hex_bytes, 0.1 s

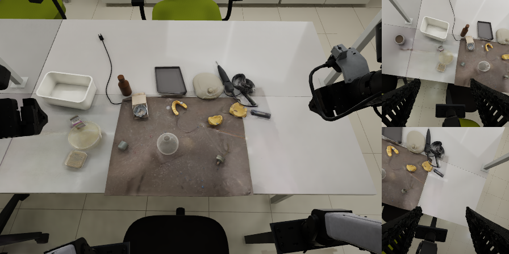R 327 441 303, -7 92 39, 95 -6 31, 83. L -352 401 227, -6 87 48, 99 -1 13, 94. Camera 714, 0 88 47, 100 0 0

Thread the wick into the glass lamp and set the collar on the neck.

8047508558177D26B73B3800800800800800800000
